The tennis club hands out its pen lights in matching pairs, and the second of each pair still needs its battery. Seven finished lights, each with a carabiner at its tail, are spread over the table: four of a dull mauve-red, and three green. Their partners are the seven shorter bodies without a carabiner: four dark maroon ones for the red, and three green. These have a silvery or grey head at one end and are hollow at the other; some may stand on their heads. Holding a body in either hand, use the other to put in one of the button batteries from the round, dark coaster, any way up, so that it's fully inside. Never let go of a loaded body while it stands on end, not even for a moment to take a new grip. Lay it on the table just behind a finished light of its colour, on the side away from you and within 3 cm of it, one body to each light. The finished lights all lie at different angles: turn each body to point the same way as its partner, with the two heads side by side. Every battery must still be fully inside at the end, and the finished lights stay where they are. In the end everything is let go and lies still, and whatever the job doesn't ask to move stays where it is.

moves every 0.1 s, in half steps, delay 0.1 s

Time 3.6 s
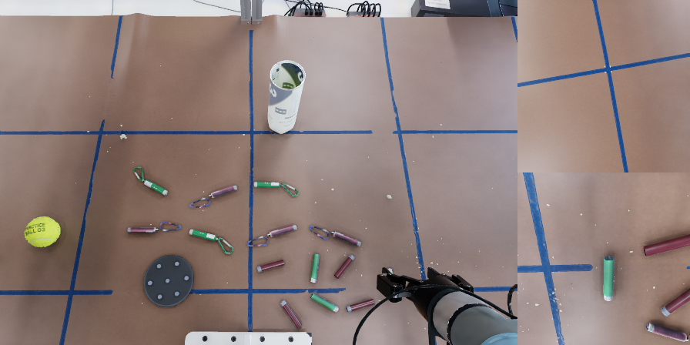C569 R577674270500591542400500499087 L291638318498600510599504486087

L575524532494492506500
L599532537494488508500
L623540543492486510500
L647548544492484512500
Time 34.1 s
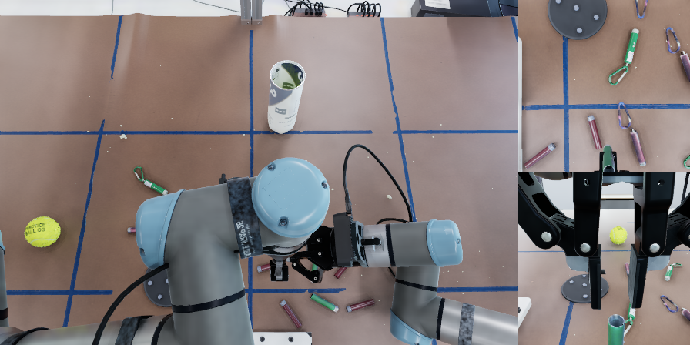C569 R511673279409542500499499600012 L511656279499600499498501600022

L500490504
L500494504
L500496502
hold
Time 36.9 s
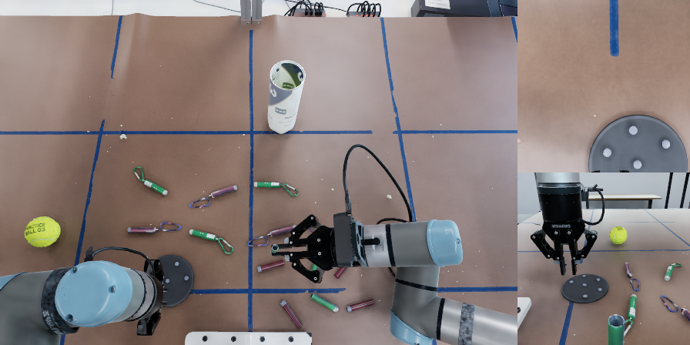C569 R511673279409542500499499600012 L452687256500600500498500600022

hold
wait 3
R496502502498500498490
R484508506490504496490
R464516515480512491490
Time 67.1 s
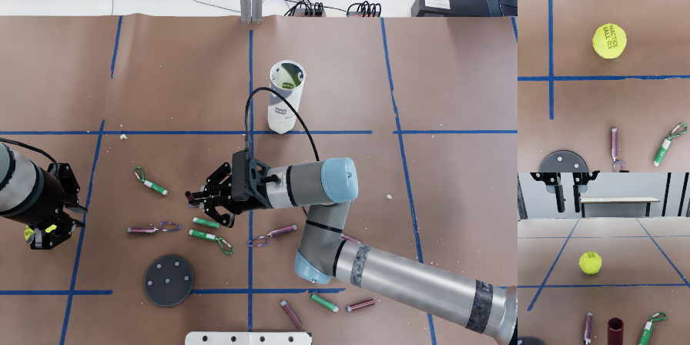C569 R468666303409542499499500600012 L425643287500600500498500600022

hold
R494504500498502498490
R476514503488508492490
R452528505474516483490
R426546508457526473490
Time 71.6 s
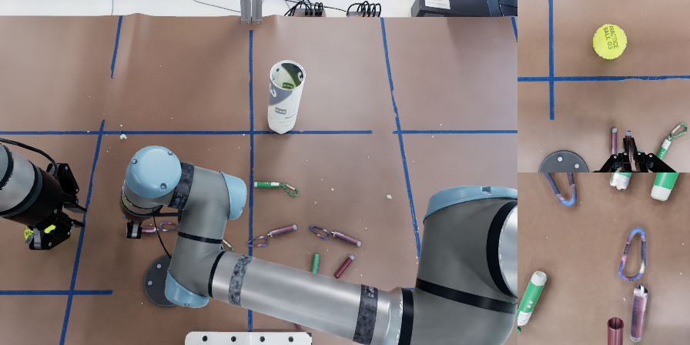C569 R431687299458591499502500400012 L425642287500600500498500600022

R502502504
hold
hold
hold
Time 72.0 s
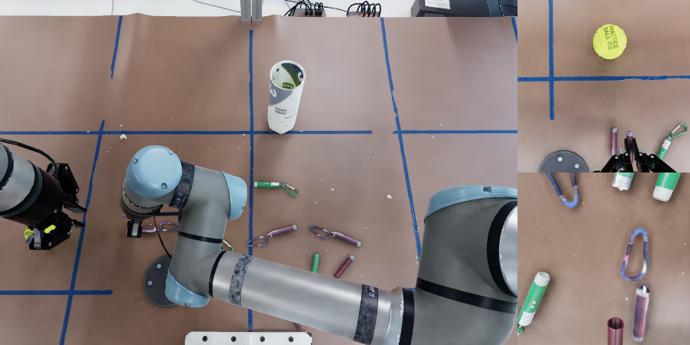C569 R431687299458591499502500400012 L425642287500600500498500600022

hold
hold
R500512500
R500520500
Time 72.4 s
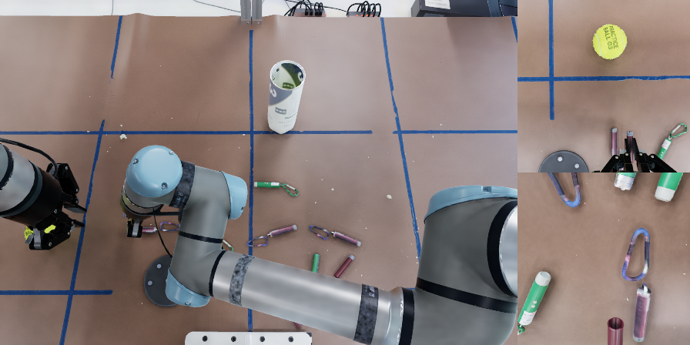C569 R431687299458591499503500400012 L425642287500600500498500600022

R500528500
R498532500
R494528498
R494524496
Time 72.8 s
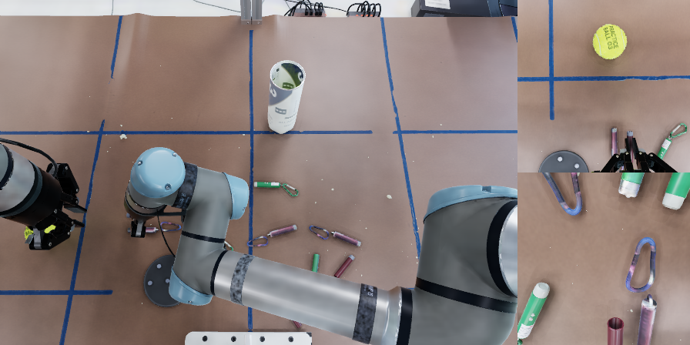C569 R432691300458591499503500400012 L425642287500600500498500600022

R494520494
R494518494
R494516494
R494514494
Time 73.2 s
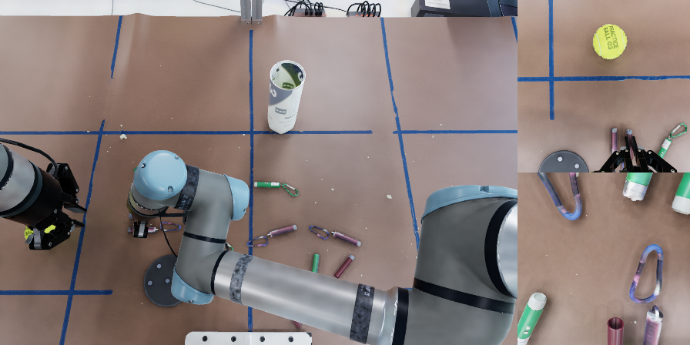C569 R432694300458591499503500400012 L425642287500600500498500600022

R494512494
R494508494
R494506494
R494504494
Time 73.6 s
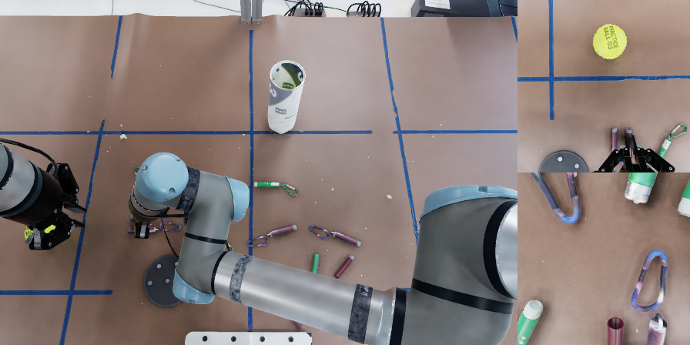C569 R432696300458591499503500400012 L425642287500600500498500600022

R494502494498500500514
R496502494
R496502494
R498502494
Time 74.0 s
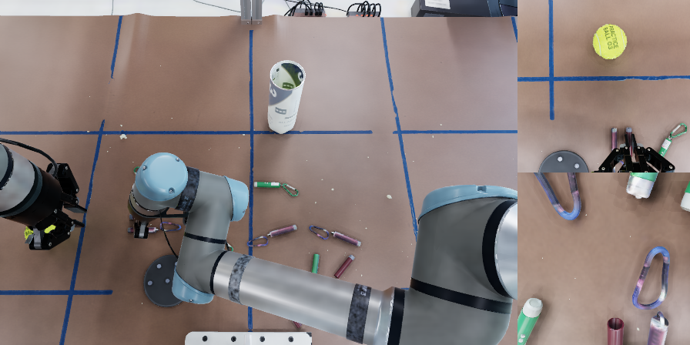C569 R432696300458591499503500400014 L425642287500600500498500600022

R498502494
R498500494500500500489
R498500496500500500489
R498500496500500500489
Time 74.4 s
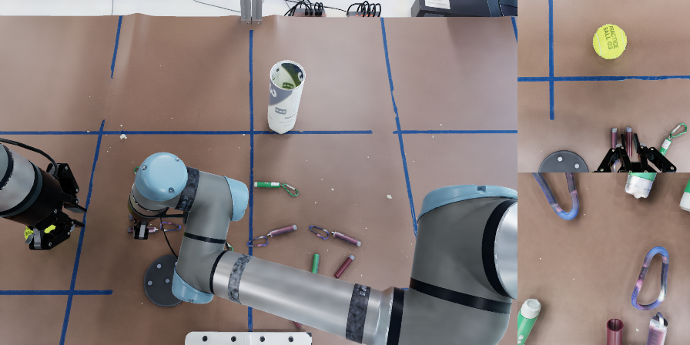C569 R432696300458591499503500400026 L425642287500600500498500600022

R498500496
R500500496
R500500496
R500500496
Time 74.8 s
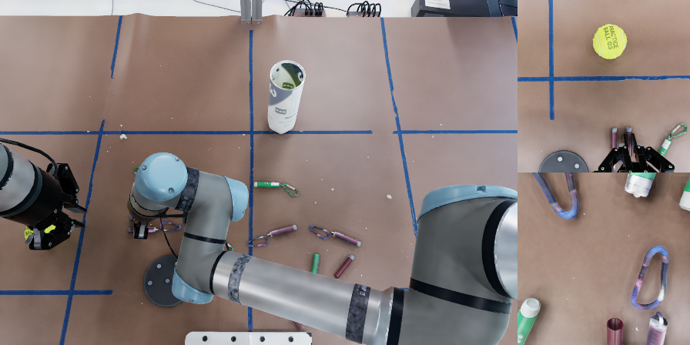C569 R432696300458591499503500400014 L425642287500600500498500600022

R500500496
R500500496
hold
hold
hold
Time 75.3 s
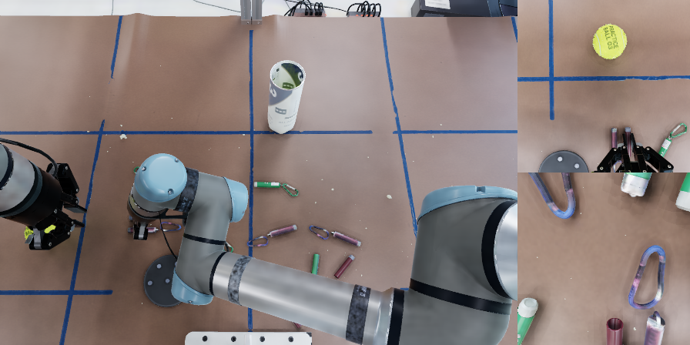C569 R432696300458591499503500400014 L425642287500600500498500600022

hold
R500498500
R500486500
R500474500
R498462502
R498456502
R500452504
R500450506
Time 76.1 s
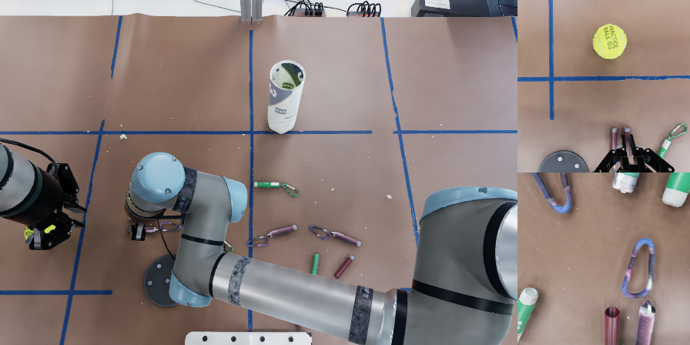C569 R431693299458591499503500400014 L425642287500600500498500600022

R502460506
R502472506
R502482506
R500490506
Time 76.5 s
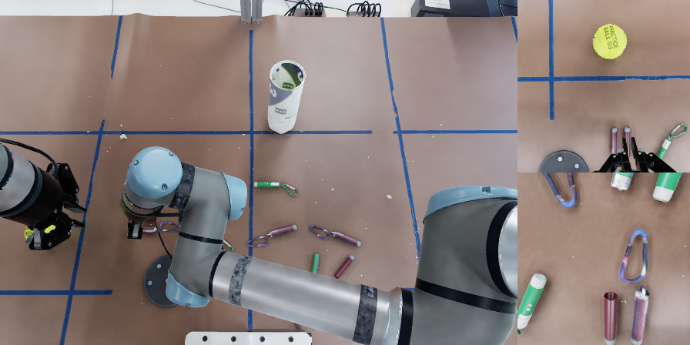C569 R431688299458591499503500400014 L425642287500600500498500600022

R500494506
R500496506
R500498504
hold
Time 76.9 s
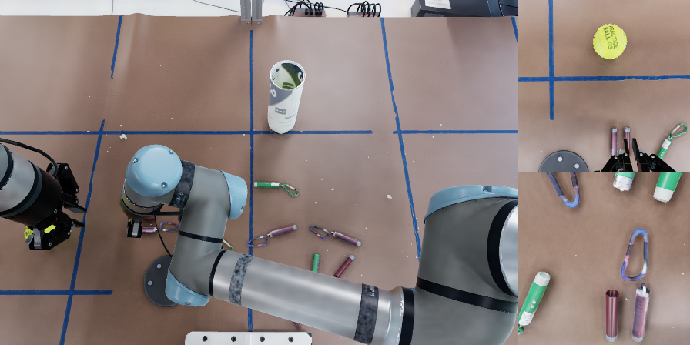C569 R431687299458591499503500400014 L425642287500600500498500600022

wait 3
R506500500
R526496501500506500500
R556488504500514500500
R590480505500522498500
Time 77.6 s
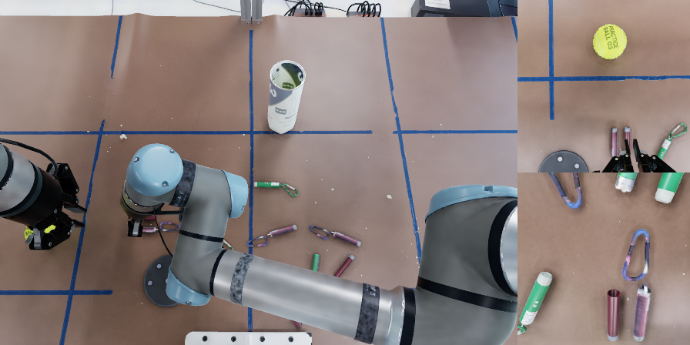C569 R432687300458591499502500400014 L425642287500600500498500600022

R620468507500528498500
R640458506500532498500
R648450502500532500500
R638448500500530500500
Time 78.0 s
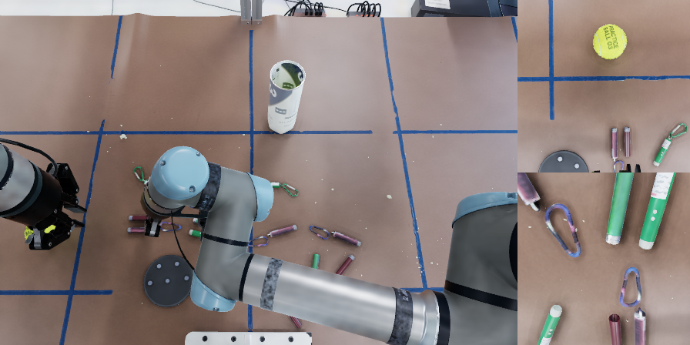C569 R445683300458591503492500400014 L425642287500600500498500600022

R612456499500524500500
R576470498500516500500
R546482499500510500500
R526490499
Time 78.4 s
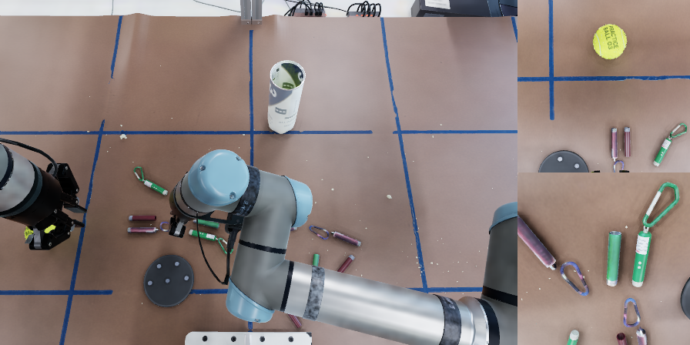C569 R459678300459591508481500402014 L425642287500600500498500600022

R514496500
R508498500
R504500500
hold
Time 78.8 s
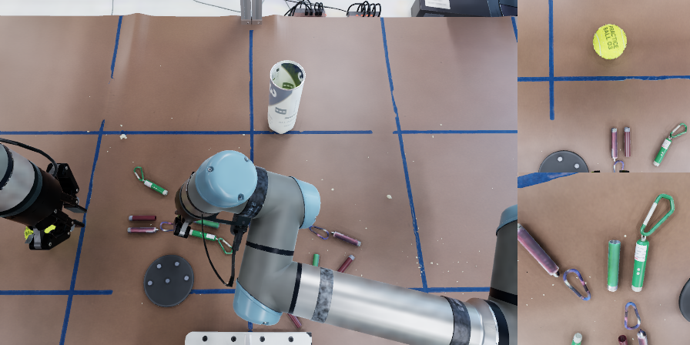C569 R461677300459591508480500402014 L425642287500600500498500600022

hold
R508508492500504500500
R527524467498512498500
R558548430496524496500
R595572385496536494500
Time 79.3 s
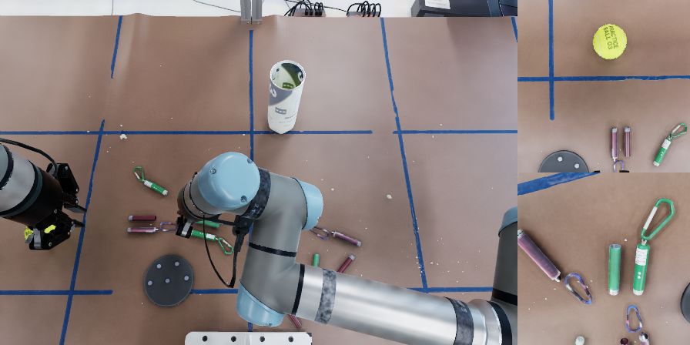C569 R463678299460591510477500403014 L425642287500600500498500600022

R634586348496550492500
R669586321496560492500
R638564356498550494500
R658548349500554496500
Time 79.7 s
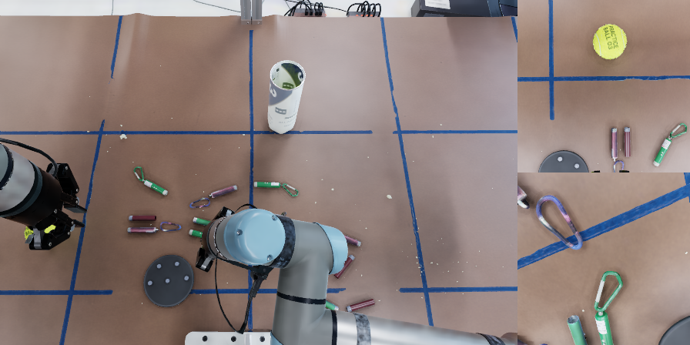C569 R477688284464592515460499409014 L425642287500600500498500600022

R672528349502556498500
R688510345504560500500
R694490352504560504500
R680474371506556506500
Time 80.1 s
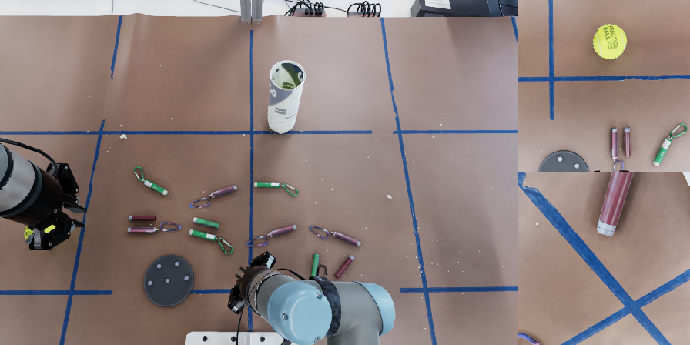C569 R500692263471593525437501423014 L425642287500600500498500600022

R653464398506548508500
R614466427504536508500
R573474454504522506500
R541484473502512504500
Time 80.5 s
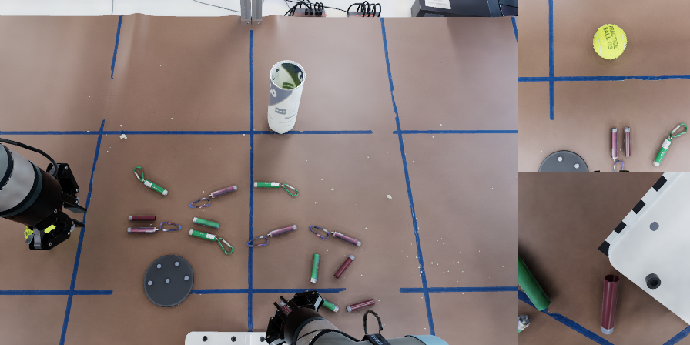C569 R518688252474591532423500436014 L425642287500600500498500600022

R520492485
R508496490
R504498494
R500500494
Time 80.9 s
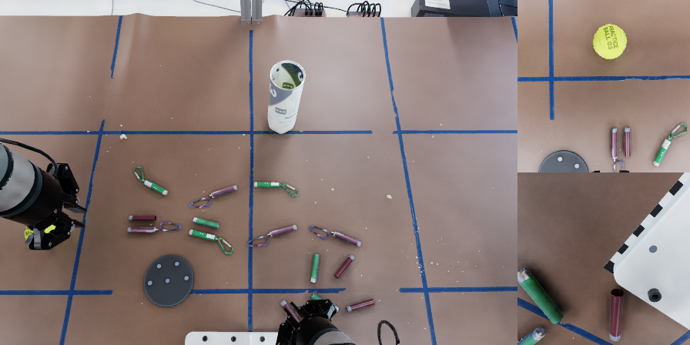C569 R520687250474591533421500438014 L425642287500600500498500600022

R500500496
hold
hold
L518520497
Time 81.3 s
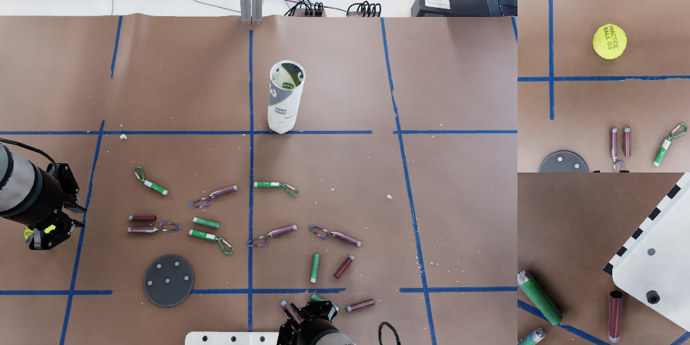C569 R520687250474591533421500438014 L425642287500600500498500600022

L562574490
L625648468500500502500
L688714433
L664686437
L689708401
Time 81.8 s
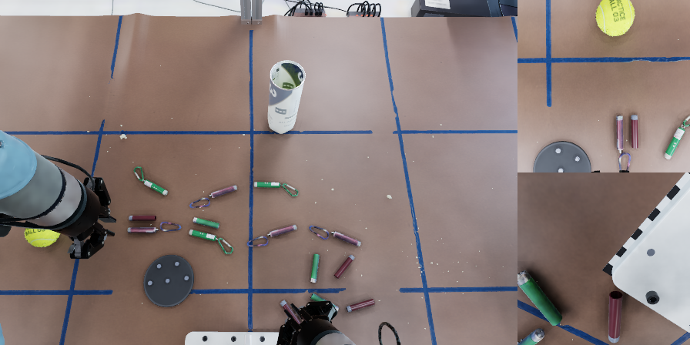C569 R520687250474591533422500438014 L440661283499600500498500600022

L640650418
L647654396
L625628400500500498500
L594594423
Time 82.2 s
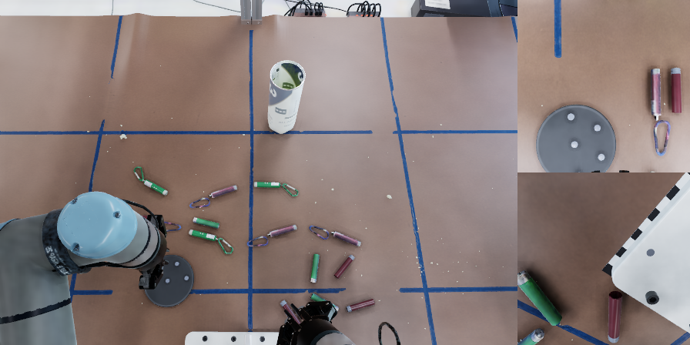C569 R520687250474591533422500438014 L456678274499600500498500600022

L563560446
L535532469
L518516485
L510506494
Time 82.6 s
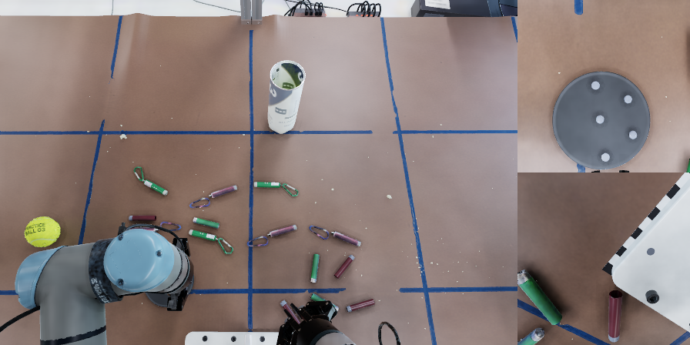C569 R520687250474591533422500438014 L465687266499600500498500600022

L506504498
L502500498
L500500500
hold
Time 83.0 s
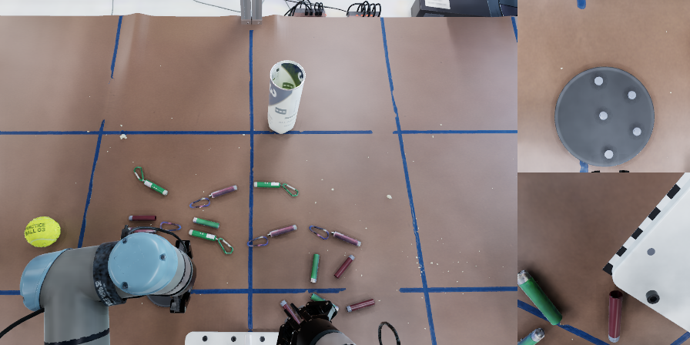C569 R520687250474591533422500438014 L466688266499600500498500600022

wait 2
R498510500500500500514 L492506500
R496520500500500500514 L486514500
R496530500500502500514 L482524501
R494536500500502500514 L480532501
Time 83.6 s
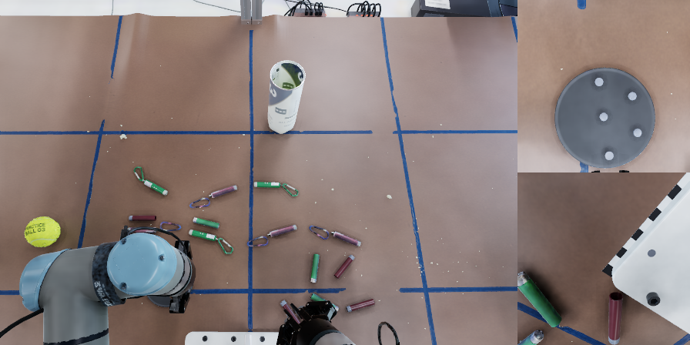C569 R520689250474591533422500438022 L465689266500600500498500600022

R496534500500502500506 L484532500
R496528500 L488528500
R498524500 L492524500
R498520502 L494522498
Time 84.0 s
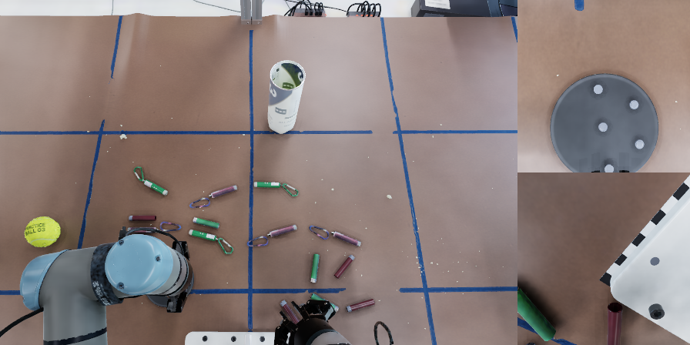C569 R520692250474591533421500439029 L463692266500600500498500600022

R500518500 L494520498
R500518500 L496520498
R500516500 L496518500
R500514500500502500500 L498516500
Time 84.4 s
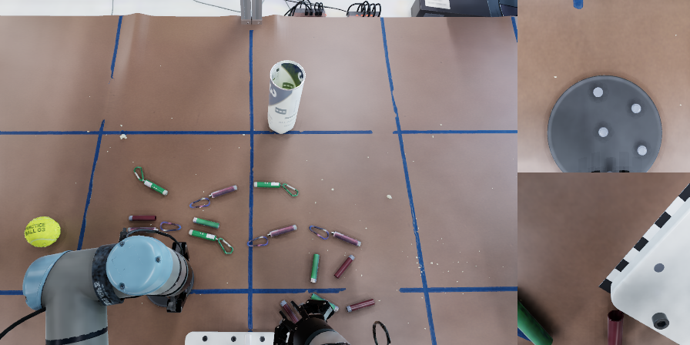C569 R520694250474591534421500439029 L463694266500600500498500600022

R498510500 L498512500
R498508500 L500510498
R498504500 L500506498
L500504498
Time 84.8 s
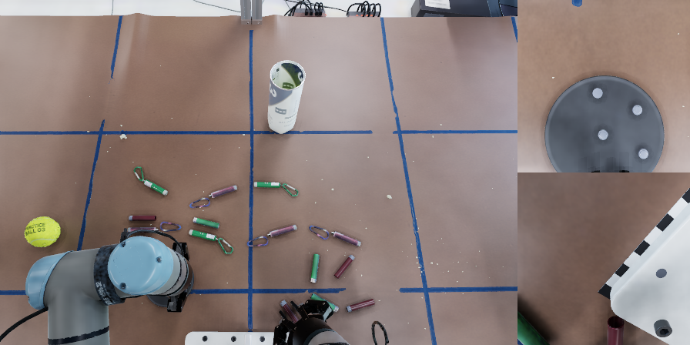C569 R520696250474591534421500439029 L463695266500600500498500600022

R500502500500500500471 L500502500500500500477
R500500500500500500471 L500502500500500500477
R500500500500500500471 L500502500500500500477
hold
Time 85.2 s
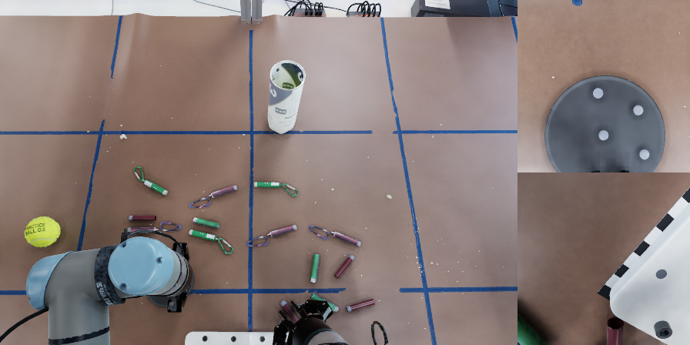C569 R520696250475591534420500439020 L463696266500600500498500600012

R500500500500500500480 L500500500500500500487
R500500500500500500488 L500500500500500500492
R500500500500500500488 L500500500500500500492
R500500500500500500488 L500500500500500500492
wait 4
R500494500 L500492500
R500486500 L500486500
R500474500 L500474500
R500464500 L500464500
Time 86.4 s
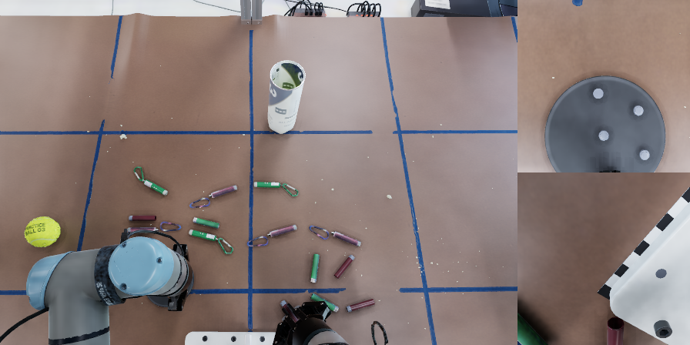C569 R519695250474591534420500439012 L463695266499600500498500600007

R500458500 L500456500
R502454498 L498452502
R502464498 L498462502
R502474498 L498472502
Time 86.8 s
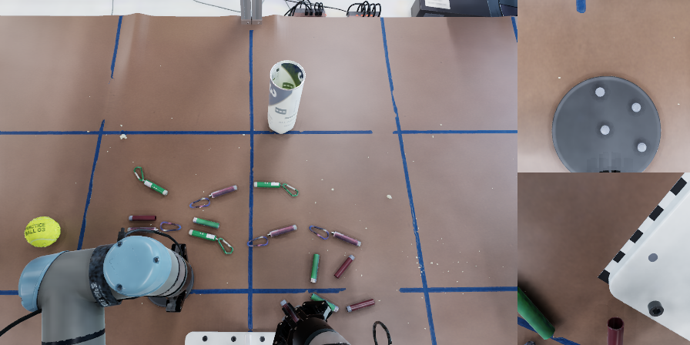C569 R519690250474591534420500439012 L463690265499600500498500600007

R502486498 L498484502
R502492498 L498490502
L498494504
L498496504
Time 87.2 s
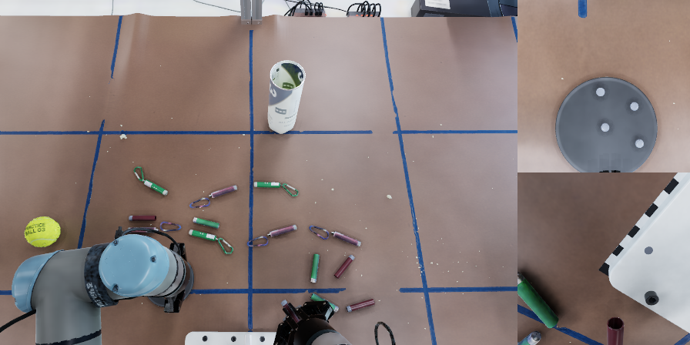C569 R520688250474591534420500439012 L463689265499600500498500600007

L498498504
hold
hold
hold
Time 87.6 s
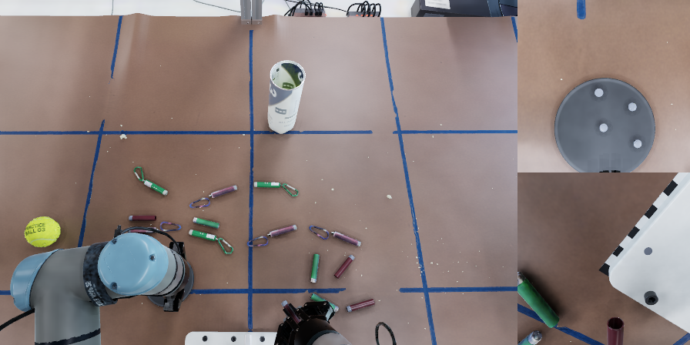C569 R520688250474591534420500439012 L463688266499600500498500600007

hold
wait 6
R502494508494486496490 L502498508
R506490516490470492490 L502494516
R511484524486456486490 L505492524
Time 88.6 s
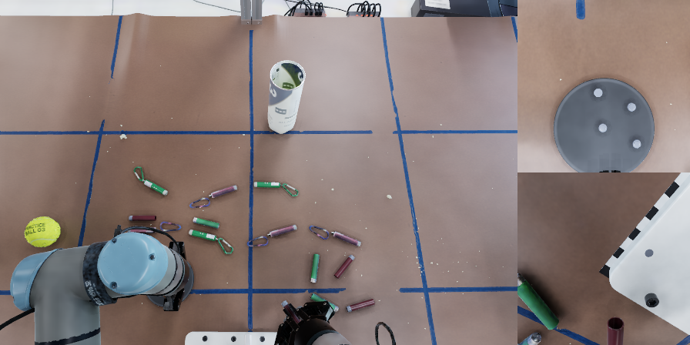C569 R520689250475591533421500438012 L463688266500600500498500600007

R513480528484446484490 L505488532
R515478530481442481490 L507488534500502500492
R515478530483438478490 L507488536
R513478530483438478490 L509486538500506500492
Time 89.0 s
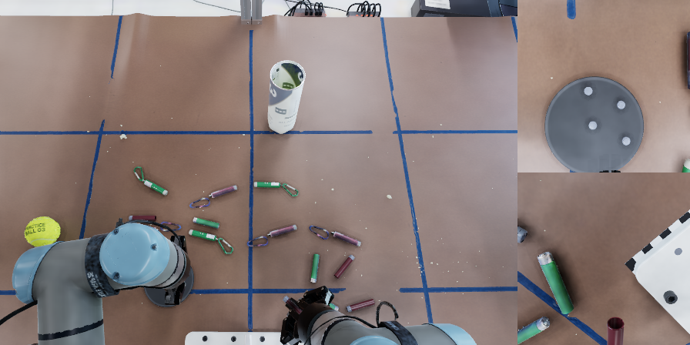C569 R522687254476595520438500421012 L463687270500600500499500600007

R513476530485438478490 L509486538
R513478530487438476490 L509486538500506500492
R513478532487438476490 L511486536500508500492
R513478532489438474490 L511484536500508500492
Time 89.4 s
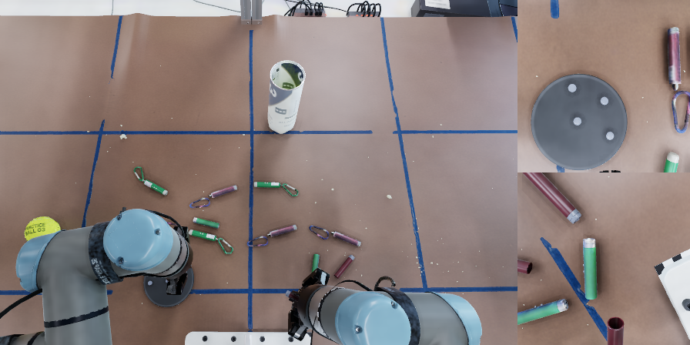C569 R523684257481598508461500408012 L464685274500600500501500600007

R511478532491438474490 L511484536500508500492
R511480532493438474490 L513484536500508500492
R511482532495438472490 L513484534500510500492
R511484532497438472490 L515484534500510500492
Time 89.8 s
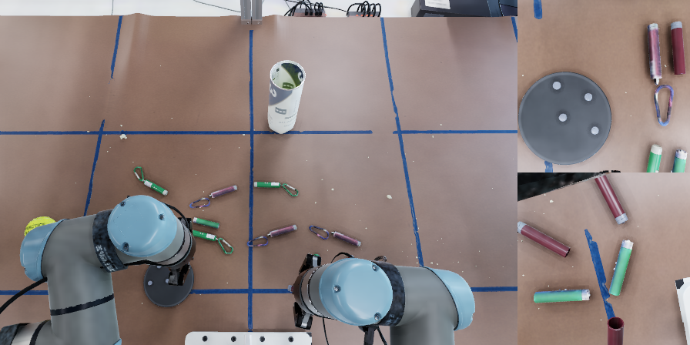C569 R524682261491600501486500401012 L466684278500600500505500600007

R511484534499438472490 L517482534500510500492
R509484534501438472490 L517482532500510500492
R507484534503438472490 L519482531500512500492
R505486536505438472490 L519482531500512500492
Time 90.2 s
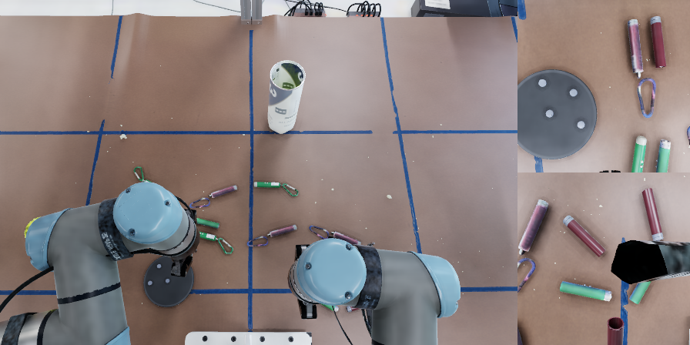C569 R525680264501600500509500400012 L467682281500600500508500600007

R505486536505438472490 L521480529500512500492
R503486536507436474490 L521480529500512500492
R503486536509436474490 L523480527500512500492
R499488536511436474490 L523480527500512500492
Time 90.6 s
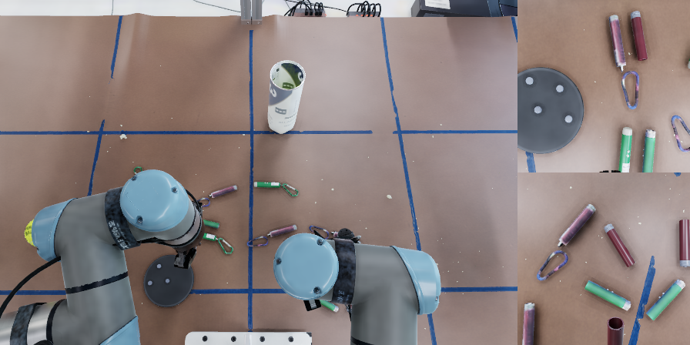C569 R526679268512599504534500406012 L470680285500600500513500599007

R497490536513438476490 L525480525500514500492
R495492534515438476490 L527480523500514500492
R493492534515438478490 L527480521500514500492
R491494534517438478490 L529478521500514500492
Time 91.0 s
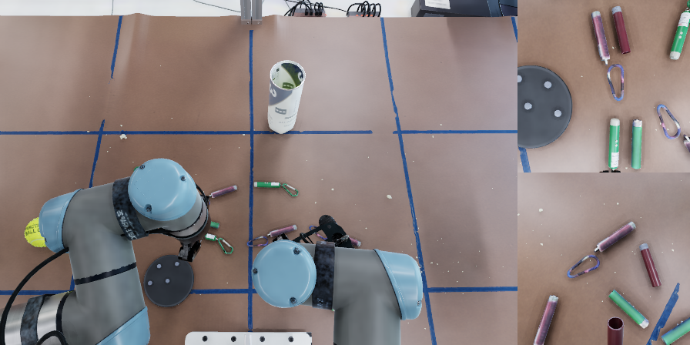C569 R525677274520597515560500420012 L473678288499600500520500598007

R489494532519436479490 L529478519500514500492
R485496532521436481490 L530478517500514500492
R483498532521436481490 L530478515500514500492
R481498531524438483490 L530478515500514500492
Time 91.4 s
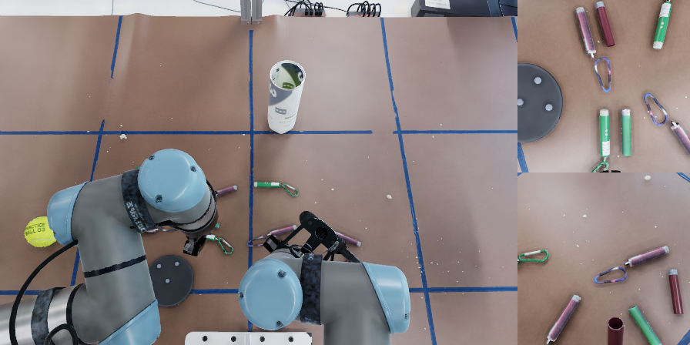C569 R524677277522594527577500436012 L476675290499600500525500597007

R479500531524438485490 L530478513500514500492
R479502529524438487490 L532478511500512500492
R477504527526438487490 L532478509500512500492
R475504525526438489490 L534478507500512500492
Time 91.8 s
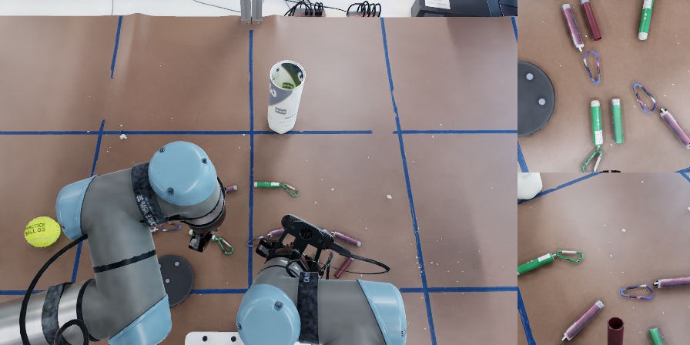C569 R521677282518588543592500461012 L480673291499600500531500595007

R475504523528438491490 L534478507500512500492
R473506523528438493490 L534478505500512500492
R473506521528438495490 L534478505500512500492
R471508521528438497490 L534478503500512500492
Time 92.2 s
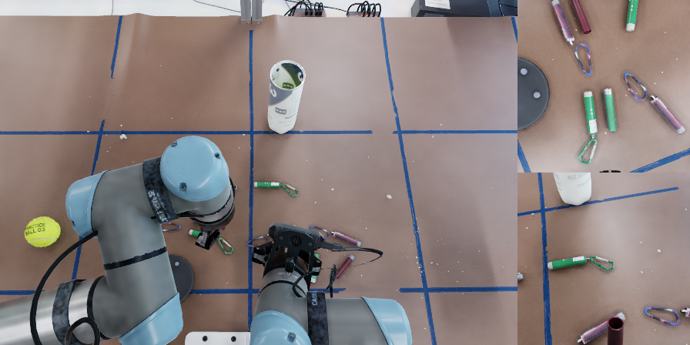C569 R518677284509583555599500483012 L484671292499600500535500594007

R471508519528438499490 L534478503500512500492
R468508517528438501490 L534478501500512500492
R468508517528438501490 L534478499500512500492
R468508515528438503490 L534480497500510500492
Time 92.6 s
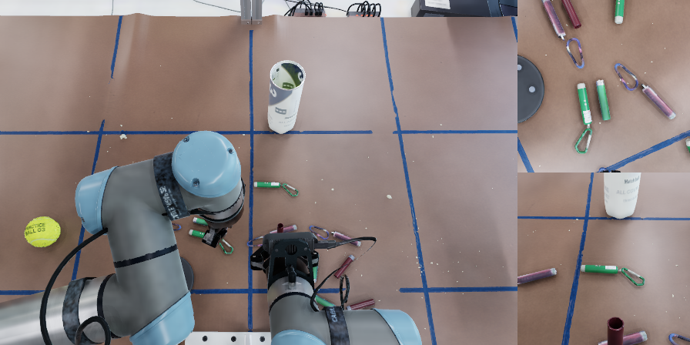C569 R514678287494576565600500510012 L487668292499600500540500592007

R468508513528438505490 L534480495500510500492
R466508513526438507490 L534480493500510500492
R466508511526438509490 L534480493500508500492
R476504509520452507490 L526484493500506500492
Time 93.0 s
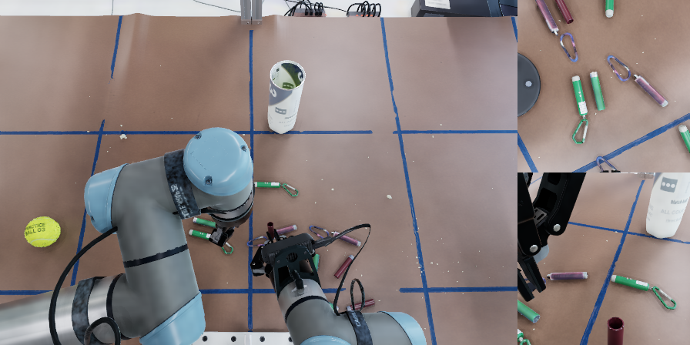C569 R510679289474568568594500535012 L491666292499600500543500590007

R478504511518456509490 L524484493500506500492
R478502509518458509490 L524484493
R480504509516462510490 L522486493
R478502507514462510490 L522486493500504500492
